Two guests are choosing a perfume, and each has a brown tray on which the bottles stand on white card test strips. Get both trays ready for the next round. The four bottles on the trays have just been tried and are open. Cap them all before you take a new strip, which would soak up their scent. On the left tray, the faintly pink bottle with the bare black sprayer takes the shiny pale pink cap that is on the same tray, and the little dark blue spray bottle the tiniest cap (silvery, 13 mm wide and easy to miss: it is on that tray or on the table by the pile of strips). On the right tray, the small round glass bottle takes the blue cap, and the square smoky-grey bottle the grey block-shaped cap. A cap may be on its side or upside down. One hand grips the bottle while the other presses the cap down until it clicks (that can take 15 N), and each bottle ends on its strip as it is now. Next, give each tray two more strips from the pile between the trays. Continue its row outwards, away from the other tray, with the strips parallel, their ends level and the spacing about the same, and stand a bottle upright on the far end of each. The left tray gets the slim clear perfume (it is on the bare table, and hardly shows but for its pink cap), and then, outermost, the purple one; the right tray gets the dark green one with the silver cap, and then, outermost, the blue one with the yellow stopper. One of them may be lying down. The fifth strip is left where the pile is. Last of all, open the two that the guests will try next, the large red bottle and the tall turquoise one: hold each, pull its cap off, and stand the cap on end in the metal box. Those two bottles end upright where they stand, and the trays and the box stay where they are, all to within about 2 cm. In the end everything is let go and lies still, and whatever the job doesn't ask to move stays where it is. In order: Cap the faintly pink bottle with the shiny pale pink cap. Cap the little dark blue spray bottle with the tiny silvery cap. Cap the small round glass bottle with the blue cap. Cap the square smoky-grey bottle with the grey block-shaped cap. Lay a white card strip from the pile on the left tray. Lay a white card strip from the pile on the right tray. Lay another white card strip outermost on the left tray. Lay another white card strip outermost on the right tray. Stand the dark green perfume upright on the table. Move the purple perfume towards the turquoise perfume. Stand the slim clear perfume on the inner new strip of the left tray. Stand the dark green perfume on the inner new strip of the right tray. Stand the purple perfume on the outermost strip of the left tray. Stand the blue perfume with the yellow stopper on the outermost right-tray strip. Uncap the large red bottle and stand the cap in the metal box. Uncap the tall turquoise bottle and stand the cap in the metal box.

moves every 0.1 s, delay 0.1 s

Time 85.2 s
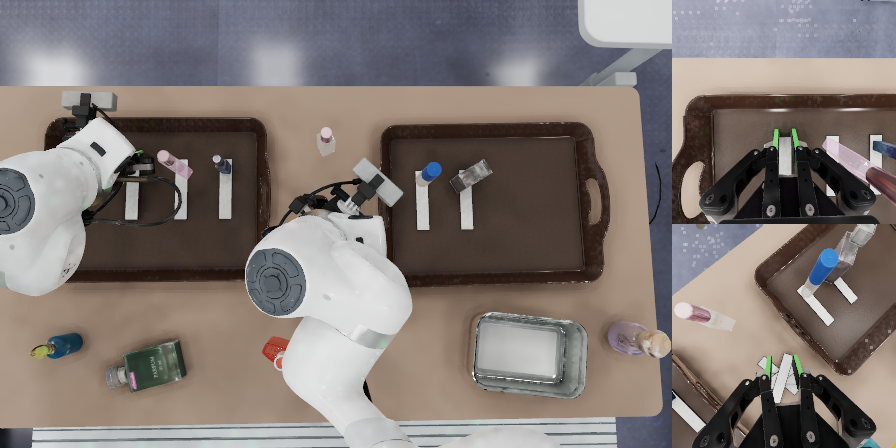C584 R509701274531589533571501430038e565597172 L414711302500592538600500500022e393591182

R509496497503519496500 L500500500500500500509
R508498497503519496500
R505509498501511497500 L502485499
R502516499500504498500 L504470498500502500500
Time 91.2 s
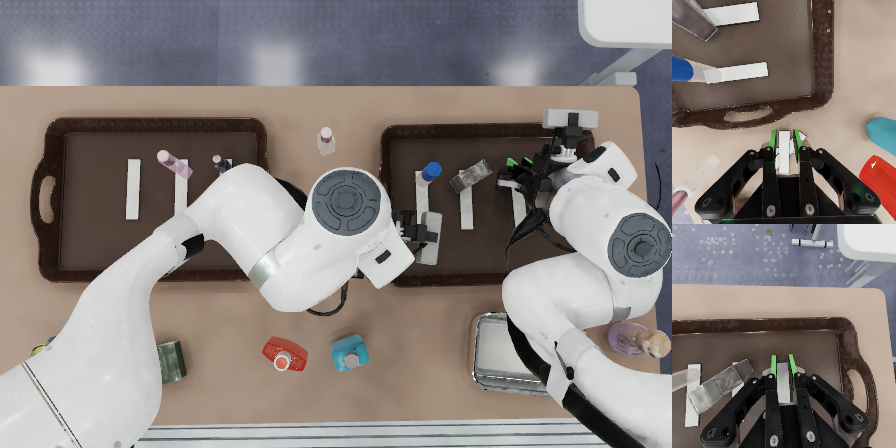C584 R583706297499587550600501500023e594588173 L515704265514599499488500401031e419603192

R500505501
R500502501
hold
hold
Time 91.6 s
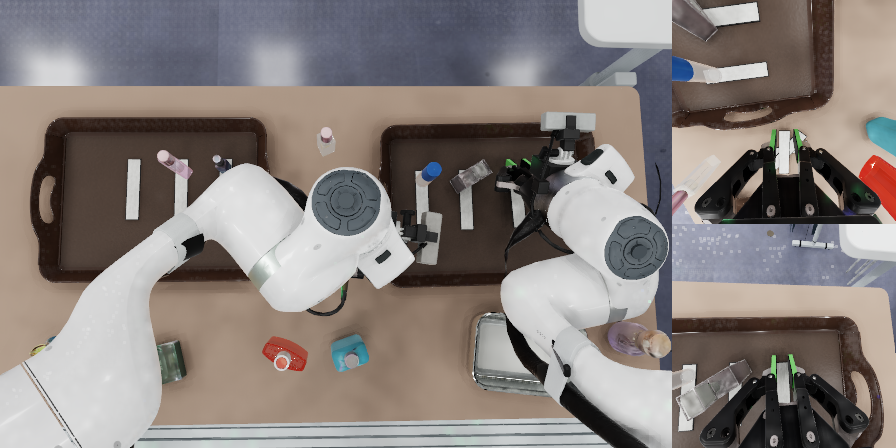C584 R583707297499586551600501501023e594589174 L515704265514599499488500401031e419603193

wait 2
R500505500 L500509500
R501511500 L499517500500501499500
R501511501 L500518501
R500507501 L500511501
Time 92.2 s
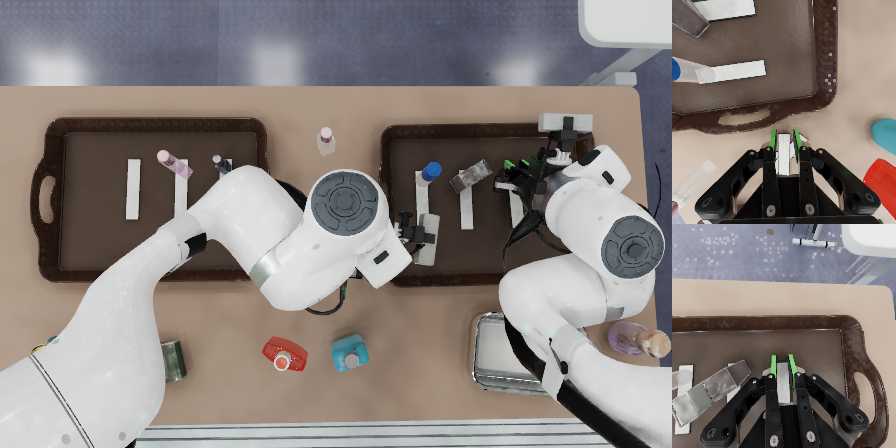C584 R583711297499586550600501501023e593589175 L514710265515599498488500401031e419604194

L500505501
L500507500
R500499500500501500514 L500506501500500500469
R500499500500501500509 L500503501500500500469
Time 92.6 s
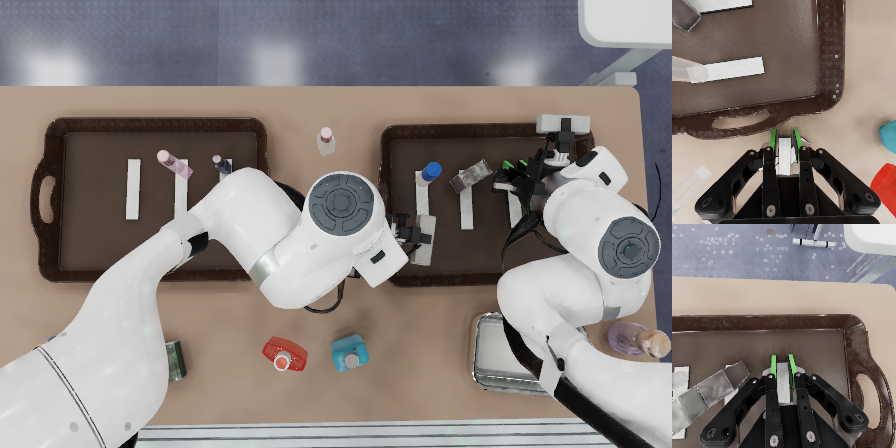C584 R583711297499586551600501500023e593590176 L514712265515599498487500401029e419605195

R500500500500500500509 L500499501501500500472
L500499500500500500478
R499485500 L500500499500500500478
R497470499 L500500499500500500478
